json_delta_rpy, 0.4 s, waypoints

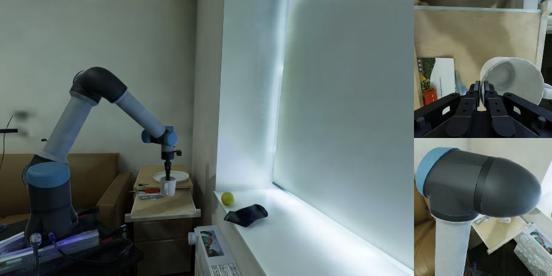R 591 56 131, -6 -6 -100, -64 -76 8, 6. Camera -222 -850 523, 79 60 -13, 61 -79 2

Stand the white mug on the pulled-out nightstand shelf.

{"arm": {"position": {"x": -2.1, "y": -8.5, "z": -49.0}, "rotation": {"roll": -0.2, "pitch": -0.7, "yaw": -0.4}, "grip": 0.00}}
